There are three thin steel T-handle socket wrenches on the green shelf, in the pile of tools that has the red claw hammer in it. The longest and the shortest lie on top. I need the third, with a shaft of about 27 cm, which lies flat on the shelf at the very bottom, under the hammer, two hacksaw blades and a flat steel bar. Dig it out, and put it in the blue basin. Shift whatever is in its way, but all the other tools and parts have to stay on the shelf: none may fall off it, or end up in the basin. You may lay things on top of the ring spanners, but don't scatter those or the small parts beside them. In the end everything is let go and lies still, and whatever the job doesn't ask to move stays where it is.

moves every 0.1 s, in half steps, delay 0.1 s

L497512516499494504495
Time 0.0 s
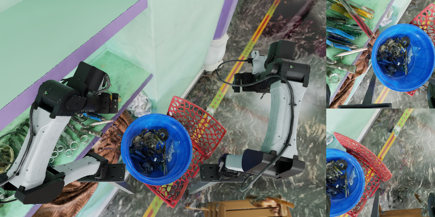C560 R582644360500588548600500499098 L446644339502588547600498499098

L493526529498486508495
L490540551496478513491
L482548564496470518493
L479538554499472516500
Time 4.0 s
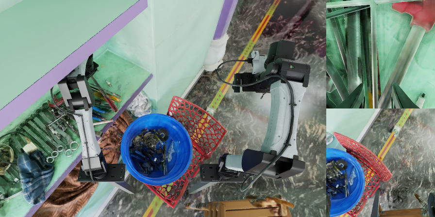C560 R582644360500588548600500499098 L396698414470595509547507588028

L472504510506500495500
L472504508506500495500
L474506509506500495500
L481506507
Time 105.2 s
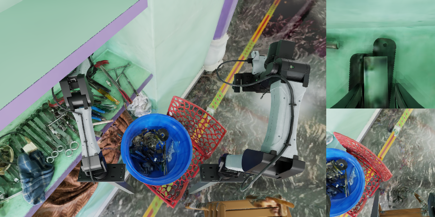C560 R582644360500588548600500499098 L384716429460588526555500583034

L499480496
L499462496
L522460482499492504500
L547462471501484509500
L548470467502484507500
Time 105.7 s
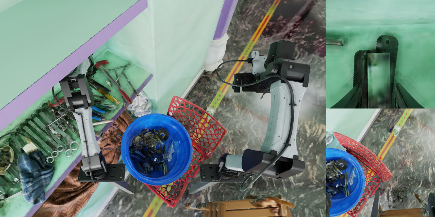C560 R582644360500588548600500499098 L386715427459588523554504584034

L554456461506480508500
L555454450506476508500
L560452443507472511500
L543452457508476507500
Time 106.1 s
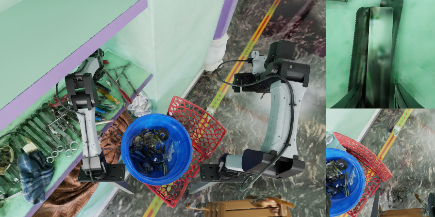C560 R582644360500588548600500499098 L396716421453586517548510587034

L544452455510476507495
L545452449510474507495
L557450438510472509500
L542450454512478508500
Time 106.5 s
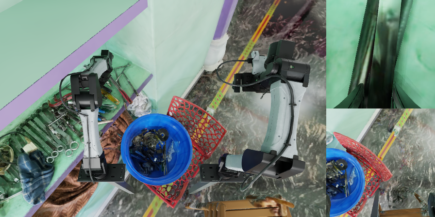C560 R582644360500588548600500499098 L405715414447584511540513591030

L528448450517478505500
L516446444518480504500
L514444443518480502500
L513448452517482499500
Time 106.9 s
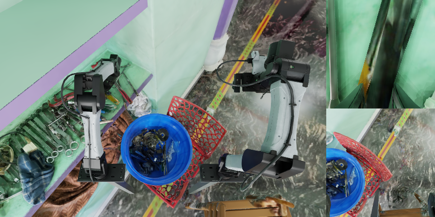C560 R582644360500588548600500499098 L412714406444583508533513593030

L513456466515488500500
L506460468515490498500
L501458471516492497500
L498456472514492496500
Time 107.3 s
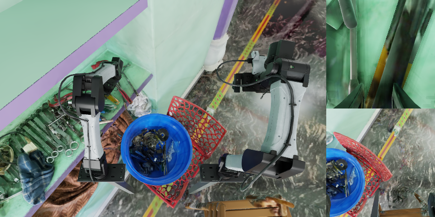C560 R582644360500588548600500499098 L414713400444582508529510595030

L501456477514492496500
L503460478514494496500
L503466476513494493500
L505464477513494493500
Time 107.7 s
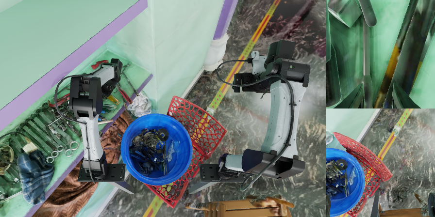C560 R582644360500588548600500499098 L414711397444582510527507596030

L504464482511496493500
L504466489510496495500
L504470493510496495500
L502472492508496494500
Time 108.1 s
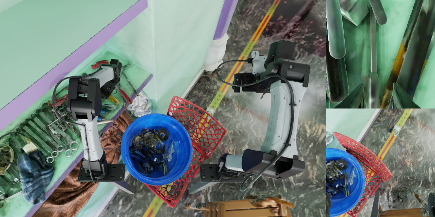C560 R582644360500588548600500499098 L414710395445583510527506596030

L502472492508498494500
L502472492508498496500
L502470492508498496500
L502470492508498496500
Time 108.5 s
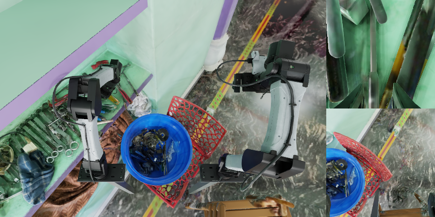C560 R582644360500588548600500499098 L414711395445583510526506596030

L502470492508498496500
L502470492508498496500
L502470492508498496500
L502470492508498496500
L501472496508498496500
L501484496505498497500
L499496496
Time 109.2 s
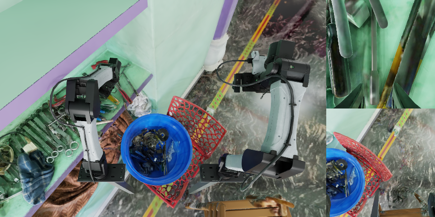C560 R582644360500588548600500499098 L415707395446583513526502597030

L500504494
L499502496
L499502496
hold
L499502496
L499502496
hold
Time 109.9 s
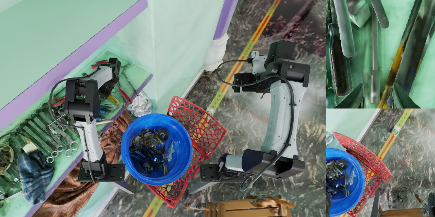C560 R582644360500588548600500499098 L415707394446583513526501597030

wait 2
L493508496500500500493
L488518492500500500493
L487516494
L491518495
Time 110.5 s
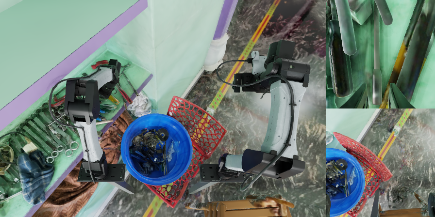C560 R582644360500588548600500499098 L415709393446583513526501597024

L493518502
L494520500
L494518500
L492522498
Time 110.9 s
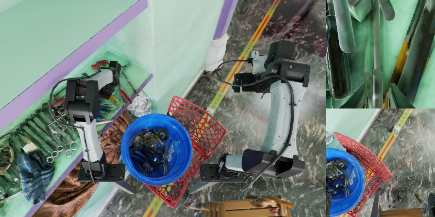C560 R582644360500588548600500499098 L415711393446583514526500597024

L492524500
L492528498
L492528498
L493530496494500500500
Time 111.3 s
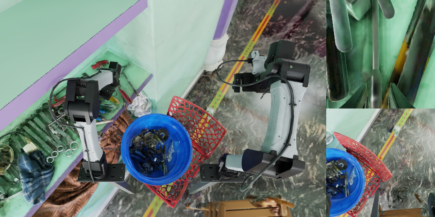C560 R582644360500588548600500499098 L415712394447583516526498597024

L493528496494500500500
L493526496491500501500
L491524495491500501500
L493524496491500501500
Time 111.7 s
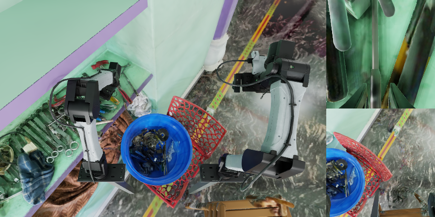C560 R582644360500588548600500499098 L415712394447583516526498597024

L493524496491500501500
L491524495491500501500
L491524495493500502500
L493524496491500501500
L491524495491500501500
L493524496493500502500
L493524496491500501500
L491524495491500501500
L493524496493500502500
L493524496493500502500
L491524495491500501500
L491524495491500501500
L493524496491500501500
L493524496493500502500
L493524496493500502500
L491524495491500501500
L491524495491500501500
L493524496493500502500
L493524496493500502500
L491524495491500501500
L491524495491500501500
L493526496493500502500
L493528496493500502500
L491530495491500501500
L491530495491500501500
L493530496491500501500
L493530496491500501500
L493530496491500501500
L491530495491500501500
L493528496491500501500
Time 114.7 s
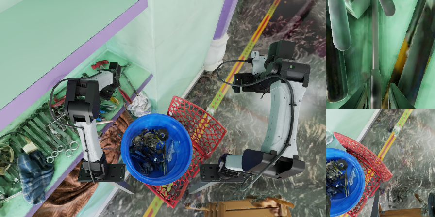C560 R582644360500588548600500499098 L415713394447583516526498597024

L492524498493500502500
L492518498
L492516498
L492516498
L492516498
L492516498
L492516498
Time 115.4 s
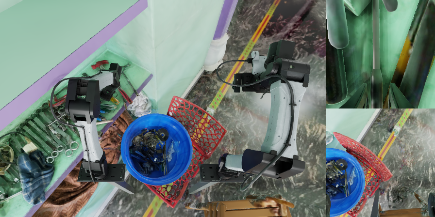C560 R582644360500588548600500499098 L415714393447583515526499597023

L492514498
L494508500
L494502500
L494504500
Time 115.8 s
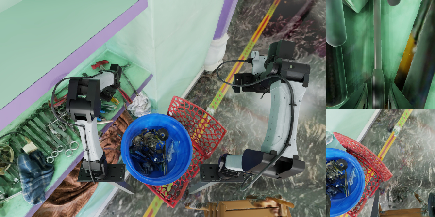C560 R582644360500588548600500499098 L415716393447583514526501597023

L494504500
L494504500
L494502500
L494502500
L494504500
L494504500
L494502500
L494504500
L494502500
L494504500500500500476
L494504500500500500476
L494502498498500499488
L494502498498500499488
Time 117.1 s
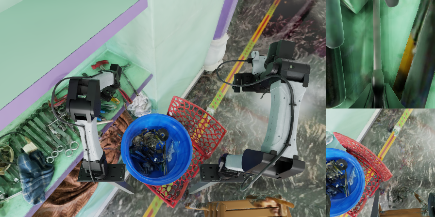C560 R582644360500588548600500499098 L415716393446583514526501597012

L494502498498500499488
L498492499497500497490
L504480501497500495490
L510472509499500491490
L515468519499498489490
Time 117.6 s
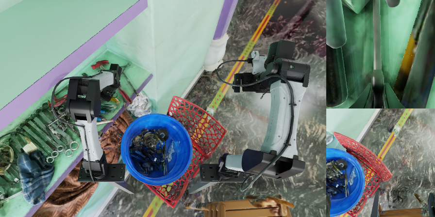C560 R582644360500588548600500499098 L415715393447584513526502596012

L523470533503498490490
L529476541504498493490
L534480544505502497490
L538480546506506500490
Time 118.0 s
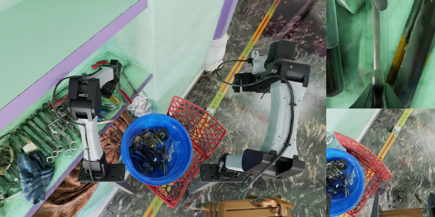C560 R582644360500588548600500499098 L416713396450586510525504597012

L549474538509514505490
L556466530510520509490
L558454516512522516490
L556444509512524521490
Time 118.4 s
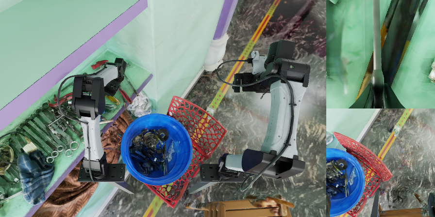C560 R582644360500588548600500499098 L422712399450586512530504595012

L556430497515522526490
L551414485518518529490
L530412493520510523490
L510418503522504517490
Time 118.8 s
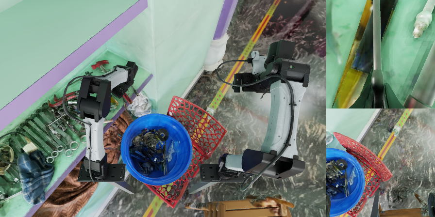C560 R582644360500588548600500499098 L433711397446582519542506591012

L492434506519498512490
L486444504515496511490
L489444503515496511490
L488444505516496509490
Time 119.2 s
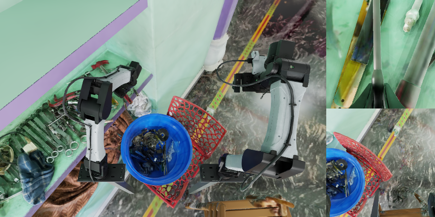C560 R582644360500588548600500499098 L435709397445581522544505590012

L487444507516496509490
L490444505516498509490
L490444505516498509490
L488446505516498509490
L488444505514498509490
L490442505516498509490
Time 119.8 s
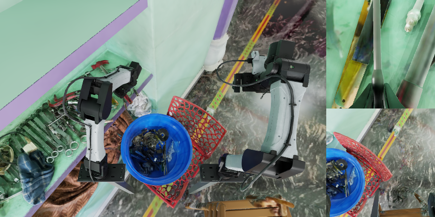C560 R582644360500588548600500499098 L435709396445581521544506590012

L489442507516498509490
L489442507516498509490
L489442507516498509490
L489442507516498509490
L489442507516498509490
L489448507514498509490
L492466504510498507490
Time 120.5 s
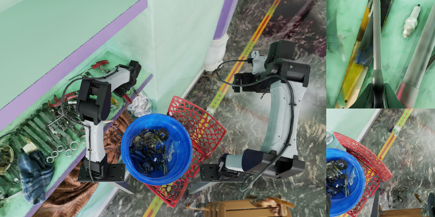C560 R582644360500588548600500499098 L434705397444579524543503590012

L495486503505498504490
L497496501
hold
hold
